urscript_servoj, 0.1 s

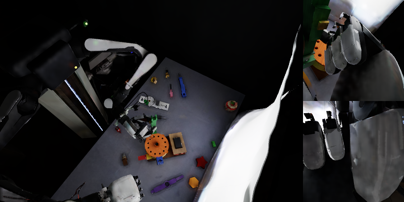R joints 11 -48 76 -134 50 52, 463 -199 221, -10 9 -99, -64 -77 -1, 21, tips 10 93 77, 10 47 82, 20 75 15, 38 74 5, 55 71 -2. L joints 39 -89 40 124 84 39, 395 98 172, 63 67 -40, 74 -68 3, 16, tips 24 -91 74, 22 -48 74, 18 -72 14, 37 -71 3, 52 -70 -7. Camera 555 -161 951, -28 41 -87, 83 56 0
servoj([0.1885, -0.8460, 1.3264, -2.3326, 0.8710, 0.9151]) # right
rq_move(202) # right
set_thumb([0.010, 0.093, 0.077]) # right
set_index([0.010, 0.047, 0.082]) # right
set_middle([0.020, 0.075, 0.015]) # right
set_ring([0.038, 0.074, 0.005]) # right
set_little([0.055, 0.071, -0.002]) # right
servoj([0.6873, -1.5489, 0.7064, 2.1610, 1.4639, 0.6777]) # left
rq_move(212) # left
set_thumb([0.024, -0.091, 0.074]) # left
set_index([0.022, -0.048, 0.074]) # left
set_middle([0.018, -0.072, 0.014]) # left
set_ring([0.037, -0.071, 0.003]) # left
set_little([0.052, -0.070, -0.007]) # left

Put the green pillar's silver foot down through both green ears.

rq_move(188) # right
set_thumb([0.010, 0.092, 0.077]) # right
set_index([0.010, 0.048, 0.081]) # right
servoj([0.7218, -1.5790, 0.7533, 2.1907, 1.4693, 0.6477]) # left
rq_move(255) # left
set_thumb([0.024, -0.091, 0.073]) # left
